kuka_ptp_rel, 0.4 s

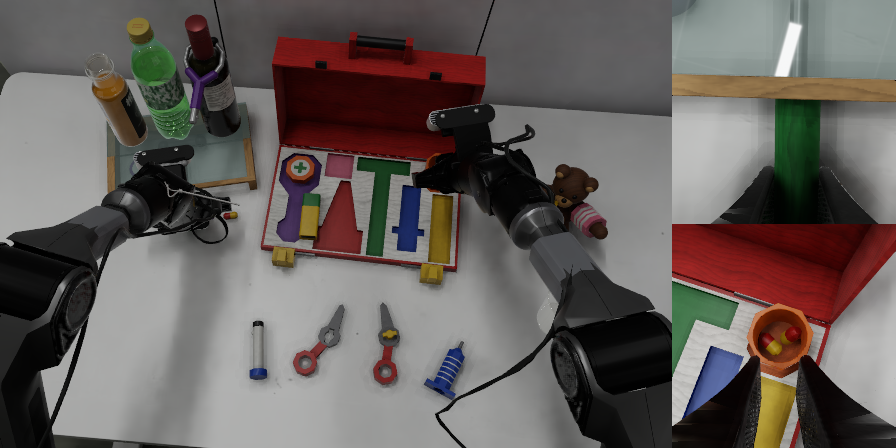R joints 18 121 -89 -6 29 4, 512 -139 101, 55 18 -82, 30 -95 0, 18. L joints -13 119 -71 17 31 -41, 427 251 14, 27 8 -96, 27 -96 0, 20. Camera 4 -22 954, 42 4 -91, 10 -99 0

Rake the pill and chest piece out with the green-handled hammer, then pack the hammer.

R: GRIP(17.6)
L: PTP_REL {A1 3.04, A2 -1.17, A3 2.47, A4 -0.95, A5 -1.86, A6 3.49}
L: GRIP(0.0)
